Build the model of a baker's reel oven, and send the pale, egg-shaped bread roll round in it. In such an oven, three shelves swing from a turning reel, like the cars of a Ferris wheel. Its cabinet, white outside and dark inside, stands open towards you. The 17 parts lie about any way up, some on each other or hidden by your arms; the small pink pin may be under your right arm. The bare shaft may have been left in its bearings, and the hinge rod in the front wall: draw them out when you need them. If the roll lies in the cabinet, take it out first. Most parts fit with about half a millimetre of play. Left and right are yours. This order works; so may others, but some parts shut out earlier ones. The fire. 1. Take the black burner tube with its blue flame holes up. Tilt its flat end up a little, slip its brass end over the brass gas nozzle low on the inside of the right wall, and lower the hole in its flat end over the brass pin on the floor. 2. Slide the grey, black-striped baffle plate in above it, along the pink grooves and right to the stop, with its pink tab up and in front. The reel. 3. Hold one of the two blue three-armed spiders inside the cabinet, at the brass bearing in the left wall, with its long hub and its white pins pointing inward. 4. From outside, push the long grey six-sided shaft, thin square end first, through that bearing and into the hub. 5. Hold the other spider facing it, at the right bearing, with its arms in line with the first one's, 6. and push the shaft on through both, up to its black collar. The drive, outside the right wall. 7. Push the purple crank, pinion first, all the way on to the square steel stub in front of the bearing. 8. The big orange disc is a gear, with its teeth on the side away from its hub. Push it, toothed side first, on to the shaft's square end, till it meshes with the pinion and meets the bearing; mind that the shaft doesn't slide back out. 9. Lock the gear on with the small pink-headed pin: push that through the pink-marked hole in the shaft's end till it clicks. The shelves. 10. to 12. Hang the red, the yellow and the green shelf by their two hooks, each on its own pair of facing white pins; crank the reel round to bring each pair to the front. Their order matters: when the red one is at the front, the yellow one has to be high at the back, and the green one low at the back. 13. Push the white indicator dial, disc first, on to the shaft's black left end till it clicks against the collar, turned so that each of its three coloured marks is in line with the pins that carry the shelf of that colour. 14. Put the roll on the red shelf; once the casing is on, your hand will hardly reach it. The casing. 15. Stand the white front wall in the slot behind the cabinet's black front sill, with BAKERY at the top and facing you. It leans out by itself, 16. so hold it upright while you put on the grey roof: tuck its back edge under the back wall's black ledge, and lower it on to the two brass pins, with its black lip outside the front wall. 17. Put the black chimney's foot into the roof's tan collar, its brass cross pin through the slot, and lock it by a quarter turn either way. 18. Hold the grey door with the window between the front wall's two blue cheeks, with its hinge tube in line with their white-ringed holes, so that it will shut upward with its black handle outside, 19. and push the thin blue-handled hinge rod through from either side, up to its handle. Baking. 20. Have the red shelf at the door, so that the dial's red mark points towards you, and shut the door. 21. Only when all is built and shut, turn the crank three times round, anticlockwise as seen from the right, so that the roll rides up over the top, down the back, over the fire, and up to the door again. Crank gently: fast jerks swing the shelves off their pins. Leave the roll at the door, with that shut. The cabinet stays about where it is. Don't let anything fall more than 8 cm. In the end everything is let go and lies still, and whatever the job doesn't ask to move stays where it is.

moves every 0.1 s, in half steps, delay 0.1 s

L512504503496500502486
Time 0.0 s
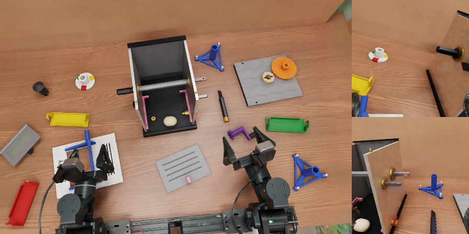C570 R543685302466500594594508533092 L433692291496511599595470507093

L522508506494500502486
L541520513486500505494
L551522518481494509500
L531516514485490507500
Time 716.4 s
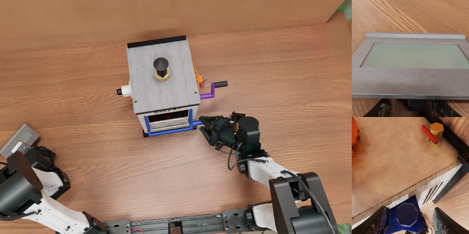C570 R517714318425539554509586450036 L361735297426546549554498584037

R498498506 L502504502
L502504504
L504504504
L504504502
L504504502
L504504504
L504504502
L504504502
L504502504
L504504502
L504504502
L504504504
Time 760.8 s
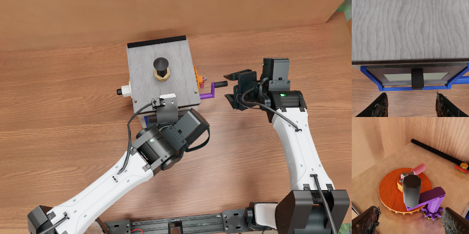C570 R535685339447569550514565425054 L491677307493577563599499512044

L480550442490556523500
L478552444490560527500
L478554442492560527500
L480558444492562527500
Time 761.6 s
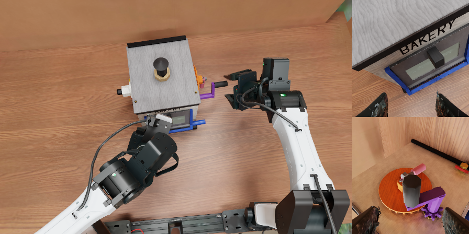C570 R535685339447569550514565425054 L482678300508566575593522470044

L488574447500558532500
L490576447500558534500
L492580449501556536500
L494582451501556536500
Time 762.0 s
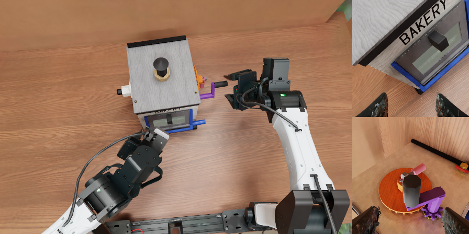C570 R535685339447569550514565425054 L478680296514559579581539456044

L496584452503556536500
L497584452503556536500
L499588454505554538500
L503590456505554538500
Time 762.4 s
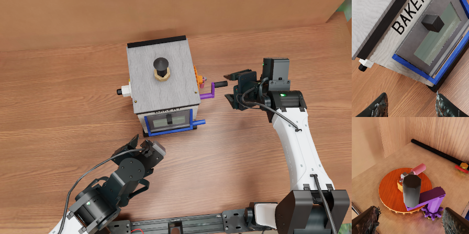C570 R535685339447569550514565425054 L474684293520552583565557449044

L503598464501556540500
L504602472499558540500
L507606480497562538500
L511608481493566536500
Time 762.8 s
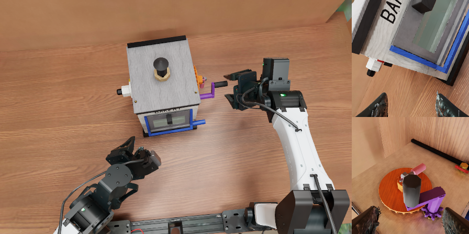C570 R535685339447569550514565425054 L469690294523546586546572449044

L522596474488560527500
L528590468488560523500
L528584470491558517500
L524588470491554515500
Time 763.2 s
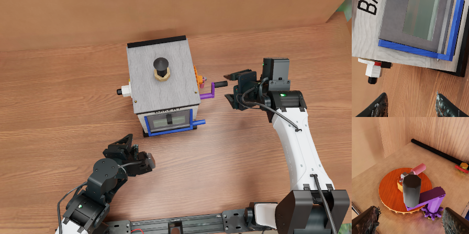C570 R535685339447569550514565425054 L465695297528545585527581448044

L531584462485550511500
L533580458485546509500
L529572460488544505500
L525574462488542505500
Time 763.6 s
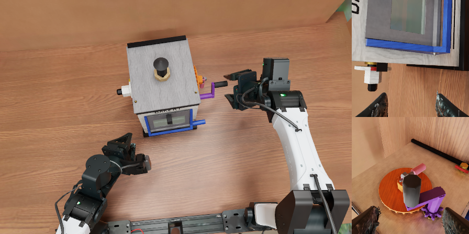C570 R535685339447569550514565425054 L463698298534545583513585448044

L527574460488542503500
L529570456488540501500
L529568454488538499500
L533562454484534497500
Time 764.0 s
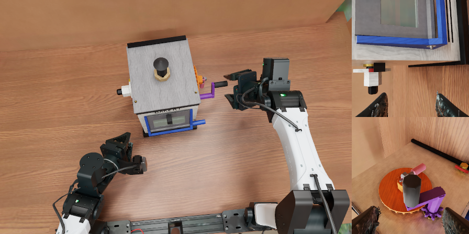C570 R535685339447569550514565425054 L461700299537544582504587451044

L535560454482530495500
L537558457480528493500
L533558456480524493500
L533556456480524493500
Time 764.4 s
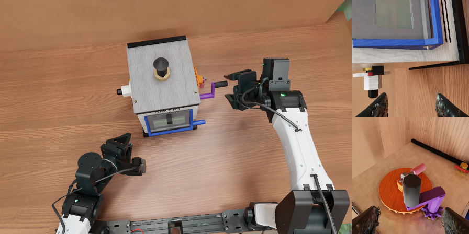C570 R535685339447569550514565425054 L461701299539544581500588452044

L531554458481522491500
L531554458481522491500
L531554458481522491500
L533554456481522491500
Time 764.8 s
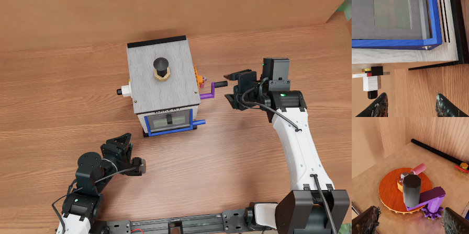C570 R535685339447569550514565425054 L461701299540544580500588452044

L533554458481522491500
L533554458481520491500
L531552458481520491500
L531552456481520491500
L531552458481522491500
L531556458481522491500
L533554458481520491500
L533552456481520491500
L531554456481520491500
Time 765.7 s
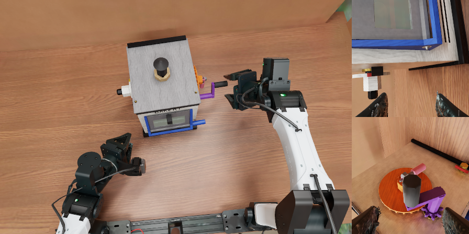C570 R535685339447569550514565425054 L461701299540544580500588452044

L529556458481520491500
L531556458481520491500
L533556456481520491500
L533556456481520491500
L531558456478520492500
L529558458478520492500
L529556458480520493500
R498502502 L531554458481520491500
R496504506 L533554456481520491500
R493512510 L533556456481520491500
R491516515 L531556456479520490500
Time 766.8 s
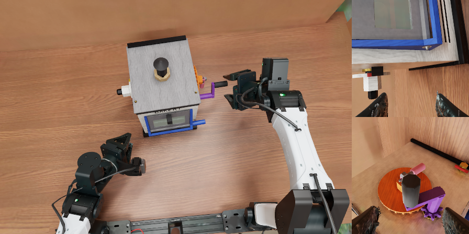C570 R535686339447569549514565425054 L461701299540544580500588452044

R491520519 L529558458478520492500
R491524517 L531556458478520492500
R495526514498506500500 L533556456481520491500
R499520508496506500500 L531554456481520491500
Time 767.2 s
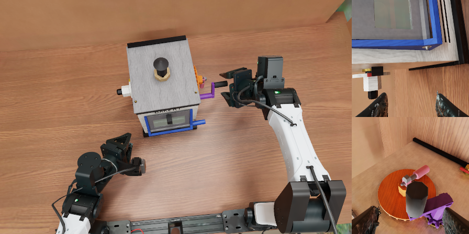C570 R532688342446568550514566426054 L461701299540544580500588452044

R502524504494506500500 L531554458481520491500
R502528506494506498500 L531556458478520492500
R497528508496506498500 L531556456480520493500
R500524506498506498500 L531554458481520491500
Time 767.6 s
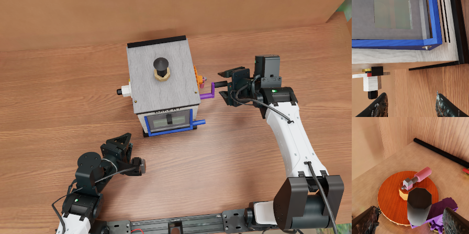C570 R531689344445568550514566426054 L461701299540544580500588452044

R504524504496506498500 L531556458481520491500
R504528502494506498500 L531556458479520490500
R504526500494504498500 L533556456481520491500
R504522498496504498500 L533554456481520491500
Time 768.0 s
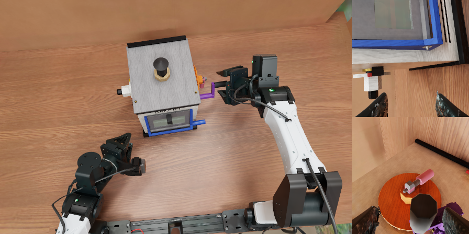C570 R530690345446567550513566426054 L461701299540544580500588452044

R506518498496504498500 L531556456480520493500
R506518498496504498500 L529556458478520492500
R506518496496504498500 L529556458478520492500
R506516496496504498500 L531556458481520491500
R506516496496504498500 L533554456481520491500
R506516496496504498500 L533556456479520490500
R506516496496504498500 L531556456479520490500
R506516496496504498500 L529556458478520492500
R506516496 L531556456480520493500
R504512498 L533554456481520491500
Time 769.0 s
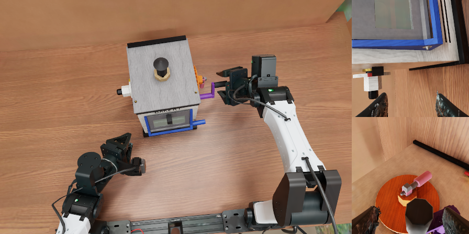C570 R531692345446568550513565425054 L461701299540544580500588452044

R502506500 L531556456479520490500
L529558458478520492500
L531558458478520492500
L533556456481520491500
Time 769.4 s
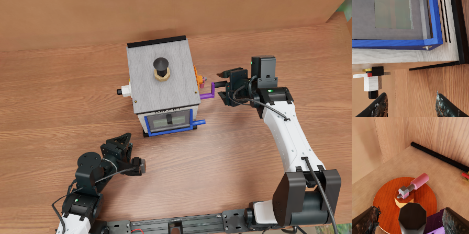C570 R531693345447569550512564424054 L461701299540544580500588452044

L531554456481520491500
L529554456481520491500
L531556458478520492500
L533558456478520492500
L531556456479520490500
L529554458481520491500
L531556458478520492500
L533556456478522492500
L531554456481520491500
R500500500500500500495 L531554456481520491500
R500500500500500500495 L533556456479520490500
R500500500500500500492 L533558456478520492500
R500500500500500500492 L531556456478520492500
